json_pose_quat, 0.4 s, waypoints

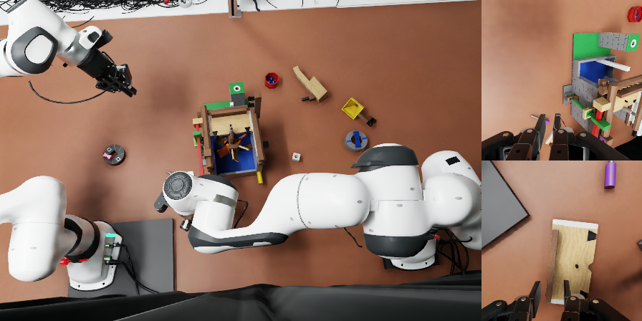R 54 166 95, -1 0 -100, 85 -53 -1, 31. L 428 351 272, -20 -50 -84, 6 -86 50, 15. Camera -165 28 1171, 35 -1 -94, -6 -100 -1
{"right": {"position": [0.054, 0.166, 0.095], "rotation": [0.002, -0.875, -0.483, 0.004], "gripper": 0.031}, "left": {"position": [0.428, 0.351, 0.272], "rotation": [0.262, 0.959, 0.003, -0.105], "gripper": 0.015}}

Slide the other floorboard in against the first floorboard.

{"right": {"position": [0.054, 0.176, 0.070], "rotation": [0.004, -0.899, -0.439, 0.003], "gripper": 0.030}, "left": {"position": [0.428, 0.351, 0.273], "rotation": [0.262, 0.959, 0.004, -0.106]}}
